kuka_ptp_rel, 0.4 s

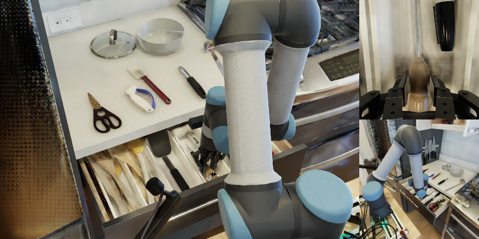R joints -199 -49 133 -173 -85 -19, 438 10 -126, 0 9 -100, 0 -100 -9, 28. Camera -374 508 982, 65 -32 -69, -44 -90 0

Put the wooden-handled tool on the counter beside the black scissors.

PTP_REL {A1 0.03, A2 -0.64, A3 0.01, A4 0.65, A5 -0.05, A6 0.00}
GRIP(0.0)
